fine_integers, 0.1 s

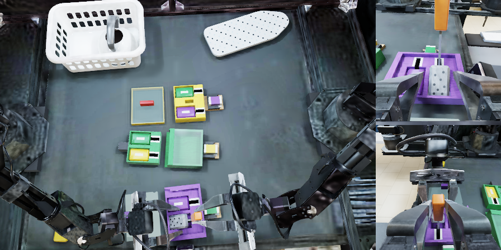R -241 -35 157, -3 93 -36, 100 4 0, 16. L -243 19 48, 5 -91 -42, -100 -7 3, 45. Camera -279 -7 831, 34 -2 -94, -6 -100 0
-24084,-3521,15704,-14413,-14910,-9915,1617,-24259,1866,4796,15916,-14565,9842,4497

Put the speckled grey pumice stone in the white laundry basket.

-24069,-3512,15679,-14413,-14910,-9915,18,-24110,1139,4571,14888,-13957,10727,4596
